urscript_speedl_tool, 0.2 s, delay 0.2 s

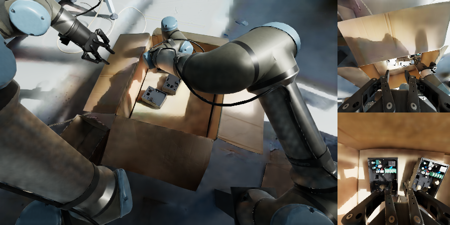R 1 801 640, 3 100 5, 99 -2 -17, 37. L -267 537 480, 50 87 -2, 37 -19 91, 51. Camera 838, -1 93 38, 100 1 0

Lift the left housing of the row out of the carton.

speedl(in_tool([0.002, 0.001, -0.004, 0.00, 0.00, 0.00]), a=5) # right
rq_move(255) # right
speedl(in_tool([0.000, 0.000, 0.000, 0.00, 0.00, 0.00]), a=5) # left
rq_move(109) # left
